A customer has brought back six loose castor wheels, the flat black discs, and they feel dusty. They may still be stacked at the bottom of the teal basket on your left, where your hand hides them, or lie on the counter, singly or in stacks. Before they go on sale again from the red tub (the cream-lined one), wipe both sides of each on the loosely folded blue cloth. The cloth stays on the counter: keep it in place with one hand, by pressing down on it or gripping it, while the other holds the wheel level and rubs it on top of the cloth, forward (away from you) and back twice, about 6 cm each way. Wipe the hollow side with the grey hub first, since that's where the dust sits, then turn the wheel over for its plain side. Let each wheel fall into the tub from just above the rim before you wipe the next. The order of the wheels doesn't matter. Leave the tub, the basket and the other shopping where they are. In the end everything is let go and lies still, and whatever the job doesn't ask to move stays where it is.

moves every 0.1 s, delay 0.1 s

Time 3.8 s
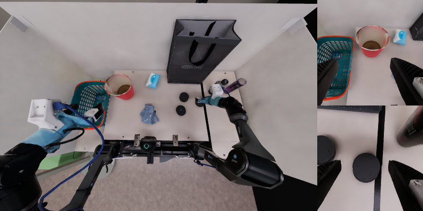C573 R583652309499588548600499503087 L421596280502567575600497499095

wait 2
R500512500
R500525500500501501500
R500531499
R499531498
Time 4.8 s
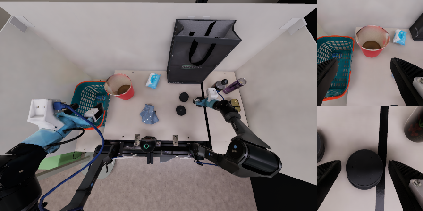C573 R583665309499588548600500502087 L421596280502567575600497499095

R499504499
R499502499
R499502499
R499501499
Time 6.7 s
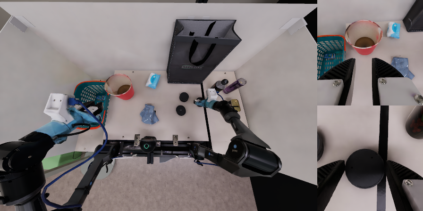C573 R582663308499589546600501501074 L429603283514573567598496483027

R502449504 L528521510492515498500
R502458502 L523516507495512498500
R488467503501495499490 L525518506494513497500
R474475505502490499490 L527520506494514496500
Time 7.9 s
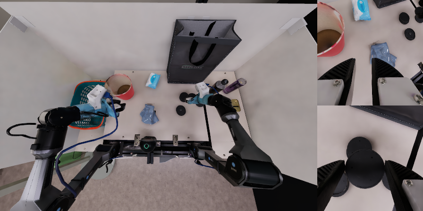C573 R557649309484588544594500533074 L449619287543581539584481448027

R465494496501487500490 L519511501497508495500
R458495494501484500490 L521513501496509494500
R468495495501488500490 L516510501497507495500
R469495492500488500490 L517509501498507495500
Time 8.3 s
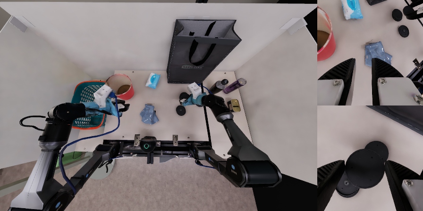C573 R546649308478588542588500547074 L454623287549581533578476442027

R466496489500487501490 L519510501497508494500
R459497486499484500490 L522512501497509493500
R470496490500488500490 L517509501497507495500
R471496487500488500490 L517509500498506495500
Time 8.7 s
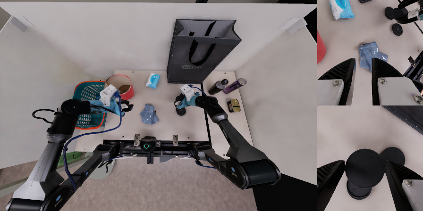C573 R535649304473589537581500559074 L458626287556579526572470437027

R468496485500486500490 L519510500497507493500
R462496481499483500490 L522512500497508492500
R460496476499482500490 L524513500496509491500
R461495475499482501490 L524513501497508491500
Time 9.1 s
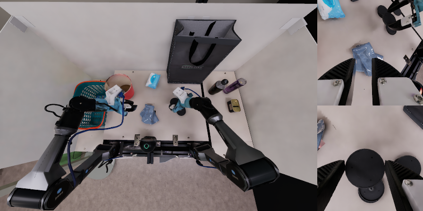C573 R525650299468589531571501571074 L464629287562576519565464433027

R461495475500483501490 L524512501497508490500
R462494473500483501490 L524513501497507490500
R463494470500482501490 L524513502497506490500
R465494469500482501490 L524514502498506490500
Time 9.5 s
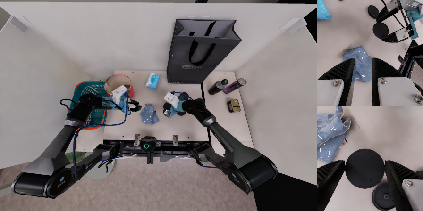C573 R512650291463590524556501583074 L471633288571570511555455430027

R467493467500482501490 L523515504498505489500
R468493466500482501490 L522516506499504488500
R470492466500483501490 L521516508499503489500
R472493467500484501490 L520516508499503489500
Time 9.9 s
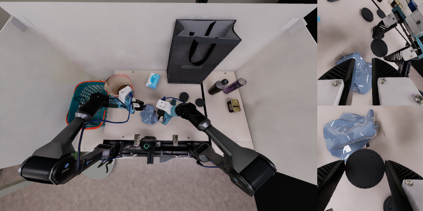C573 R502649281459590516539502592074 L477639290578562507547449428027

R476492470500486501490 L517516509500502490500
R479492475501488502490 L515514508500501491500
R483492479501490502490 L513512506500501492500
R488492487501493502490 L509507503500501494500
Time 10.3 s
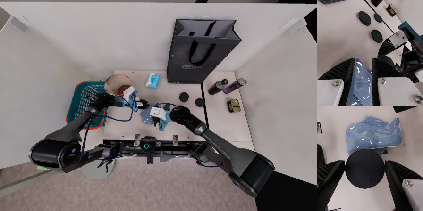C573 R495649272457590509525502597074 L481644293584555506541445428027

R491492489501494501490 L508506502500500495500
R491492490501494501490 L508506501500500496500
R492493490500495501490 L508507501500500496500
R492492491501495502490 L507506501500500496500
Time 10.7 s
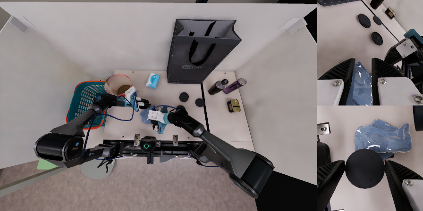C573 R493649269456590507520502598074 L483647295585552507540444427027

R492492492501495502490 L507506501500500496500
R492492492501495502490 L507505501500500496500
R492492492501496502490 L507505501499500496500
R493492494501497502490 L506504500499500496500
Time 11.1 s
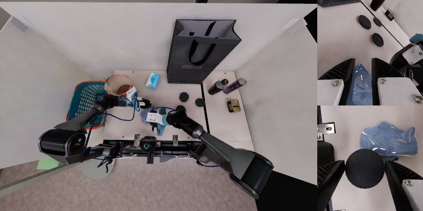C573 R491649267456589505516502599074 L484649296587549508538444427027

R495492496 L505502498
R496492499 L504501497
R497492500 L503500497
R497493500 L503500497
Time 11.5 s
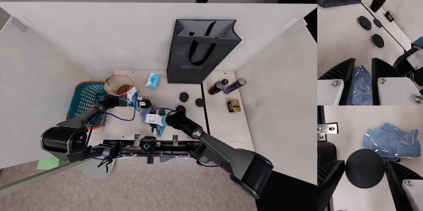C573 R490649266456589505515502599074 L485649297587548508538443427027

R497493500 L503499496
R497493500 L503499497
R498495500 L502499497
R498496500 L502499498
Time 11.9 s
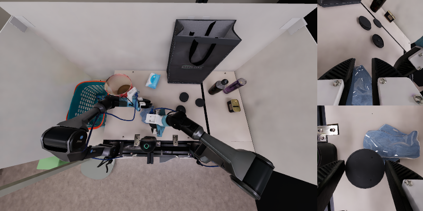C573 R490648266454589505515502599074 L485649296588547508538442428027

R499498500 L501499498
hold
hold
hold
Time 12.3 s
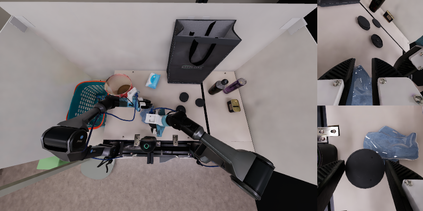C573 R490647266454589505514502599074 L486649296588547507537442428027

hold
R500507501499499499490 L499509502
R500514501 L498517503500501501500
R500521501 L498522504
R500526502 L497521504
R501523502 L497514504
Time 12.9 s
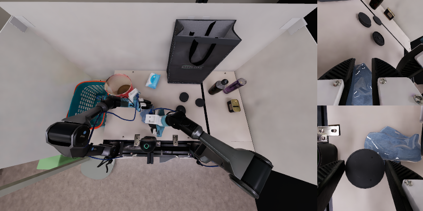C573 R489650265454589504512502599074 L486655296588547505535441427027

R502520502 L496511502
R502518502 L495510500
R502518502 L494510499
R502515502 L494509500
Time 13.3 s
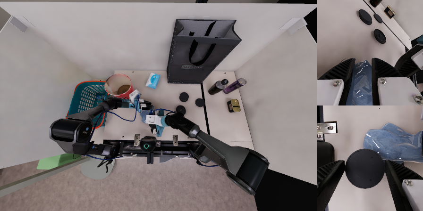C573 R489654265453588504512502599074 L486658295588547505535442427027

R503514502 L494509499
R503514501 L494509497
R503514501 L494509497
R503514501 L495507498
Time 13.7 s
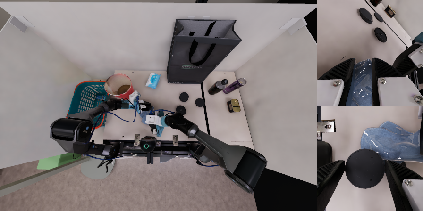C573 R489656265453588504512502599074 L485659294588546505535442427027

R503512501 L495507499
R503511501 L496505499
R503509501 L496505500
R504509501 L496504501
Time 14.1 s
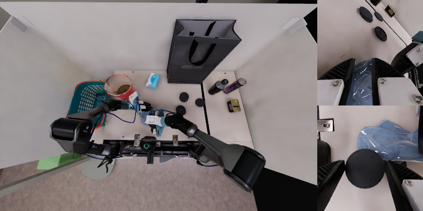C573 R488657266453588504512502599074 L485660293588546506535442427027

R504508501 L496504501
R504508501 L496504501
R503507501 L496504501
R503505501 L497504500
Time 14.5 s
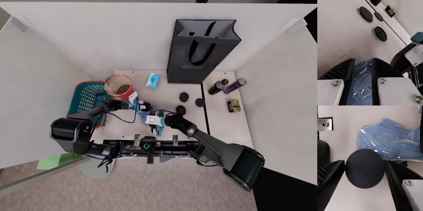C573 R489658266454588504512502599074 L484660293588546506535442427027

R503504500 L497504500
R503504500 L498503500
R502503500 L498503500
R502503500 L499503500
R502503500 L499502500
R502503500 L499502499
R502503500 L499502499
R502502500 L499502500
R502502500 L499502500
R502502500 L499502500
R502502499
R501502499
R501502499
R501502499
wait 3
R501502499 L500503500
R501503499 L500506500
R501503500 L500508500
R501504500 L500510499
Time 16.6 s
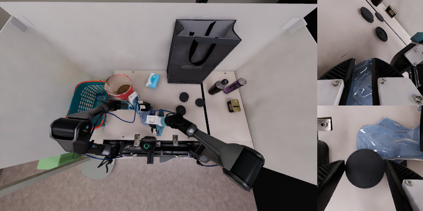C573 R489658266453588504513502599074 L484660294589546506535441427027

R501503499 L500510500
R501503499 L500510500
R501503500 L499509500
R501503499 L499509500
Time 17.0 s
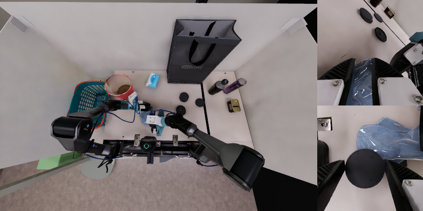C573 R489659266453588504513502599074 L484660294589544506534441427027

R501503500 L499509500
R501503500 L499509499
R501503499 L499509500
R501503499 L499509500
R501503499 L499509499
R501503500 L499509499
R501503500 L500509500
R501503500 L499509500
R501503499 L499509500
R503499509 L499508500
R506496518 L499508500
R507495526 L499508500
R505493530 L499508500
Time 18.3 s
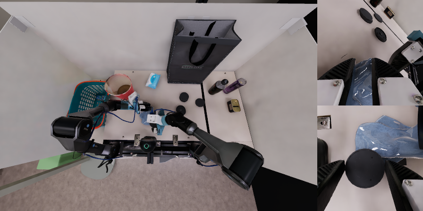C573 R491659268455589501512505599074 L484660294589544506534441427027

R502491531 L499508500
R498489529504500502490 L499508500
R493484524505498503490 L499508500
R490480518505497504490 L499508499
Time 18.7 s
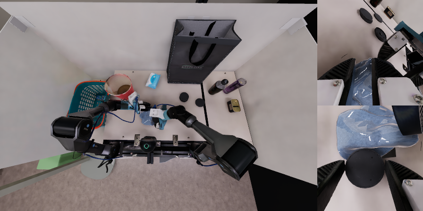C573 R495662276458591501516506598074 L484660294590544506534441427027

R489479515505497504490 L499508500
R489479513505496504490 L499508500
R489479513505496504490 L499508500
R489479513505497504490 L499508500
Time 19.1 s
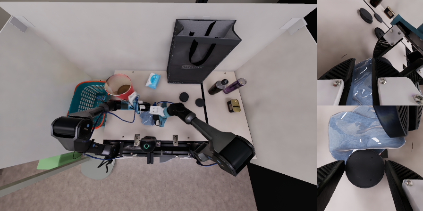C573 R495662279458591501516506599074 L484660294590544506534441427027

R490480511505497504490 L499508500
R489480509505497504490 L499508500
R489480507505497504490 L499508500
R489480506505497504490 L499508499
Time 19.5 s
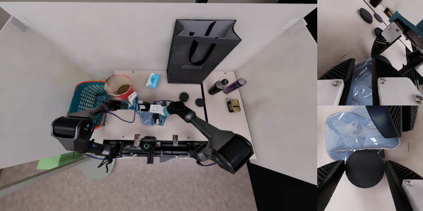C573 R495661280458591501516506599074 L484660294590544506534441427027

R489481505504497505490 L499508500
R489481505504497505490 L499508500
R490483504504498504490 L499508500
R492486503503499504490 L499508500
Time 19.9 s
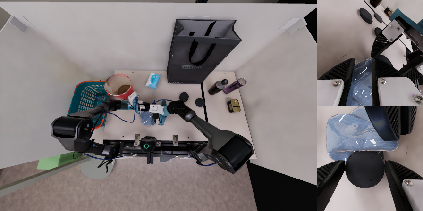C573 R494660281457590501513505599074 L484660294590544506534441427027

R493488503503500503490 L499508500
R494491503502500502490 L499508500
R495494502 L499508499
R496496502 L499508499
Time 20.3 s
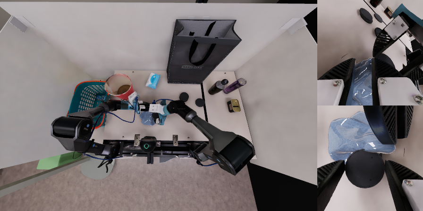C573 R493658281456590502512504599074 L484660294590544506534441427027

R497497502 L500508499
R497497502 L500508499
R497498501 L499508499
R497498501 L500508499
R498498501 L500508499
R498499501 L500508499
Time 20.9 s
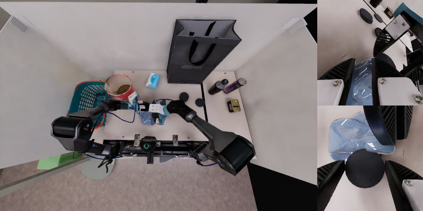C573 R493658281456590502512504599074 L484660294590544506534441426027

R498499501 L500508499
R499499501 L500508499
L500508499
L500508499
R496501493500506500490 L500508499
R493502485500511499490 L500508499
R489503475500517497490 L500508498
R489504469499518496490 L501508498
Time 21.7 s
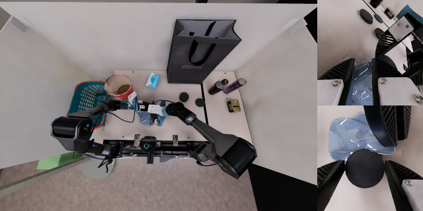C573 R490656279456589510523501597074 L483660294590544507534442426028

R494508472497515496490 L501508498
R506518477496514493490 L501508498
R513523482497512490490 L501508498
R513523483497511490490 L501508498
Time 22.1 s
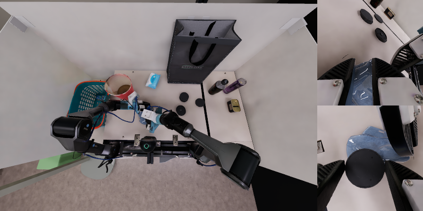C573 R483654271457589516539502592074 L483660294590544507534442426028

R514521486498509491490 L501508498
R515520490498508491490 L501508498
R517519494499505491490 L501508498
R517518495499505491490 L501508498
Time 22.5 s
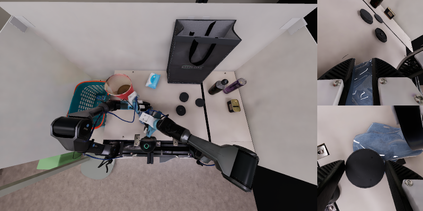C573 R481655266460590519547502588074 L483660294590544507534442426028

R516518495499506491490 L501508498
R516518494499507491490 L501508498
R516518495499508491490 L501508498
R517518498500505491490 L501508498
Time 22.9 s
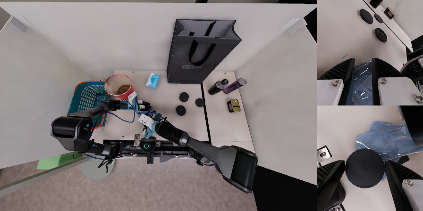C573 R480655264462590521553503584074 L483660294590544507534442426028

R519518501500503490490 L501508498
R520518503500501490490 L501508498
R520518504500500490490 L501508498
R519518504500500491490 L501508498
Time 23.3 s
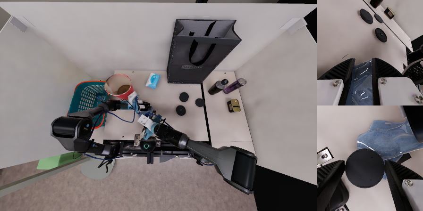C573 R480655263463590522556502583074 L483660294590544507534442426028

R519518504500500491490 L501508498
R517517502499500492490 L501508498
R514514501499500494490 L501508498
R509508501499500496490 L501508498
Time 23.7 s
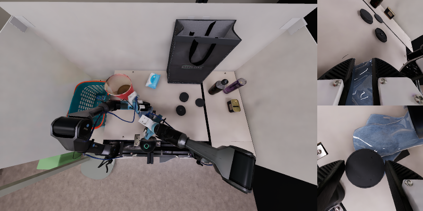C573 R483658263468592522555499583074 L483660294590544507534442426028

R505504501 L501508498
R504503500 L501508498
R503503500 L501508498
R503503500 L501508498
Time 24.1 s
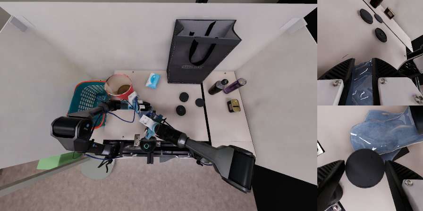C573 R484658264469592522555499583074 L483660294590544507534442426028

R502502500 L501508498
R502502500 L501508498
R502502500 L501508498
R502502500 L501508498
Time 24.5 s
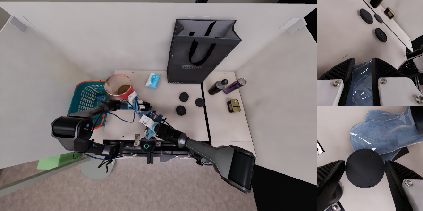C573 R484658264469592522555498584074 L483660294590544507534442426028

R502502500 L501508498
R501502500 L501508498
L501508498
L501508498
L501508498
R501499507 L501508498
R501498515 L501508498
R502497523 L501508498
R503496527 L501508497
R503496528 L501508495
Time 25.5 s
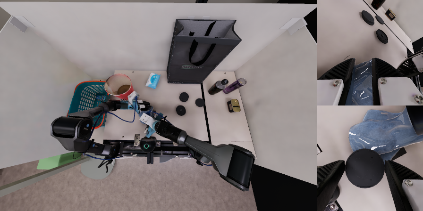C573 R485658267470593520554500584074 L483660296589544509536442427028

R503497527 L501508494
R502497524502501501490 L501508494
R500497522503501502490 L501508494
R499497522503502502490 L501508493
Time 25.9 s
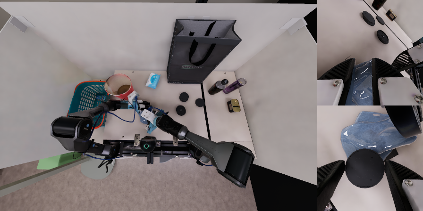C573 R487657271470594518554501584074 L483660296589544509536442427028

R499497522503502502490 L501508493499502502500
R499497523504502502490 L501509492499502502500
R498497524504502502490 L501509492499502503500
R497497522504501502490 L501509491499502503500
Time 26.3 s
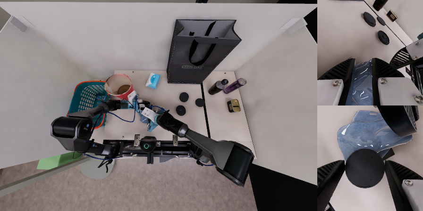C573 R488657273471594518554501584074 L483660297589544510537442427028

R496497519504501503490 L502509491498502503500
R496497518505502503490 L502509490498503502500
R495497518505502503490 L502508490498503502500
R495497517505502503490 L502508489498503502500
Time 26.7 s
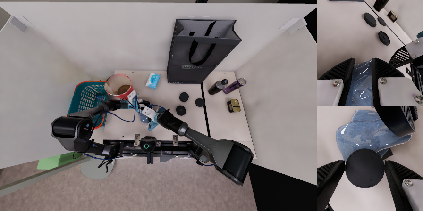C573 R488657274471594517554501584074 L483660297589544511537443427028

R495497517505502503490 L502509489498503503500
R495497517505502503490 L502509489498503503500
R495497517505502503490 L502509490498503503500
R495497517505502503490 L502509489498503503500
R495497517505502503490 L502509489498503502500
R495497517505502503490 L502509489498503502500
R495497517505502503490 L502509489498503503500
R495497517505502503490 L502509490498503503500
R495497517505502503490 L502509490498503503500
R495497517505502503490 L502509489498503502500
R493496509505502503490 L502509489498503502500
R491495501505502503490 L502509489498503503500
R488498488505502503490 L502509489498503503500
R485500474505501503490 L502509490498503503500
R486500476503499503490 L502509489498503502500
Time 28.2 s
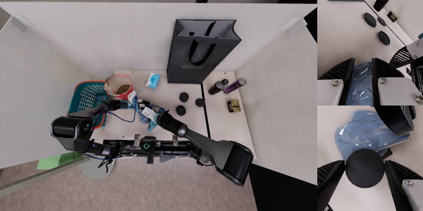C573 R488658273473594522557498582074 L483660297589544511537443427028

R486501473501498503490 L502509489498503502500
R486501472501496503490 L502509489498503503500
R488499484501496503490 L502509490498503503500
R492496497500495503490 L502508491498502502500
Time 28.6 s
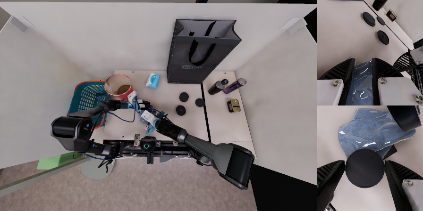C573 R487658269473593524559496581074 L483660296589544510536443427028

R495494510500496503490 L502508491498502502500
R496493515500496503490 L502508491498502502500
R496492519501498503490 L502508491498502502500
R497492521502499503490 L502508491498502502500
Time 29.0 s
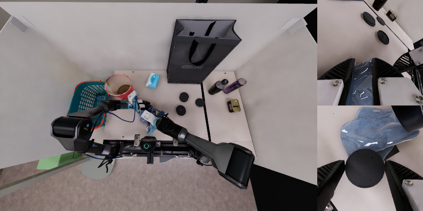C573 R487658271472594520555499583074 L483660296589544510536443427028

R495492520502499503490 L502508492498502502500
R493492516503500503490 L502508492498502503500
R492491515503500504490 L502509492498502503500
R490490516504500505490 L502509491498502502500
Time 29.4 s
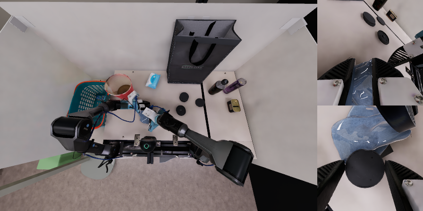C573 R490659274474595518556500583074 L483660296589544510536443427028

R488486516505499505490 L502508491498502502500
R486483515505498506490 L502508491498502502500
R485482515505498506490 L502508492498502502500
R485483512504498507490 L502508491498502502500
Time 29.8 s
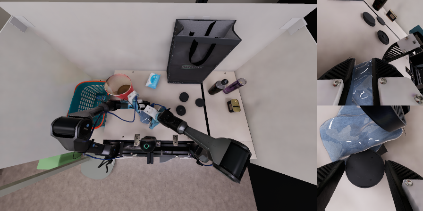C573 R491660277476595519557498582074 L483660296589544510536443427028

R485484508504498507490 L502508491498502502500
R484484505504498507490 L502509491498502503500
R484484505505498506490 L502509492498502503500
R484484505505498506490 L502508491498502502500
